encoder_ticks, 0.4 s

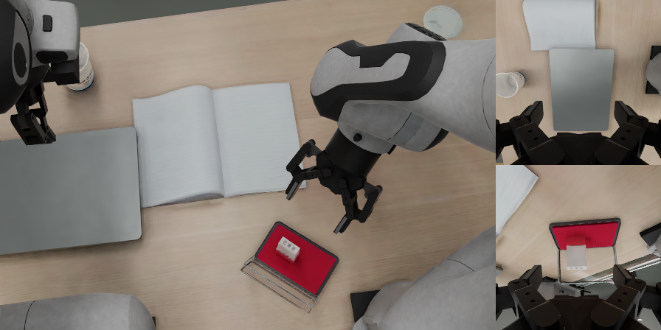R joints 29 -13 -22 -169 33 123 -18, 184 -112 107, -49 46 -74, -69 -72 1, 85. L joints 1 -41 0 -154 -1 112 46, 320 254 298, -4 -1 -100, -100 0 4, 85. Camera -61 23 1060, 33 -4 -94, -11 -99 0
2380,1896,1799,129,2427,3445,1841,85,2058,1586,2045,291,2042,3319,2572,85

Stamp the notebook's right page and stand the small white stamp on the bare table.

2410,1980,1797,153,2490,3444,1756,85,2058,1586,2045,291,2042,3319,2572,85
